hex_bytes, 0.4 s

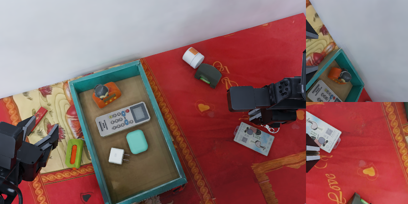R 247 776 257, -15 98 8, -6 -9 99, 9. L -238 715 209, 21 54 81, 94 11 -32, 45. Camera 840, 0 94 35, 100 0 0

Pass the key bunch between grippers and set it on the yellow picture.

AE188A6C17E7A13C83FFF9E9CE67EFB058617985BF
